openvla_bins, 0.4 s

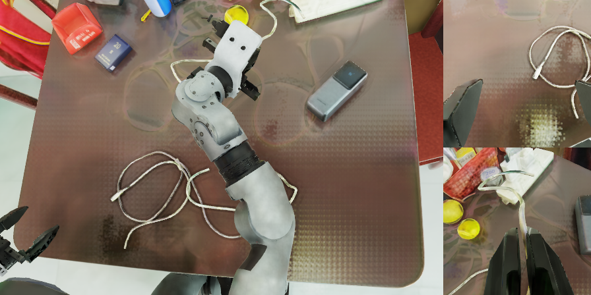R 56 -168 572, 56 -61 56, 77 63 -8, 4. L -356 142 643, 49 -58 65, 87 36 -33, 82. Camera 727, -22 -24 -95

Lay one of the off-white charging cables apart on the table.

131 131 129 130 129 136 0 128 128 128 128 128 128 255
